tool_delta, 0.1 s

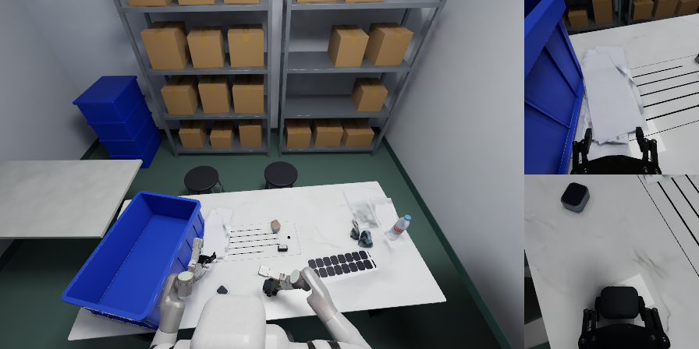R 20 1216 364, -53 83 16, 30 0 95, 57. L -306 1136 501, 9 61 79, 99 2 -14, 70. Camera 1257, -1 73 68, 100 1 0

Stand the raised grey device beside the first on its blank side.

R503501497500500500490 L502505499499500497500
